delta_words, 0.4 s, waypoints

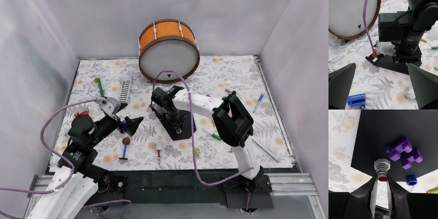R 51 815 377, 2 100 3, 61 -3 79, 14. L -134 603 351, 67 8 74, 74 -1 -67, 88. Camera 853, -2 86 51, 100 2 0

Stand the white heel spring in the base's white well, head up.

R down 7 away 2 tipaway 0 close 14 L left 1 away 1 tipaway 0 open 1
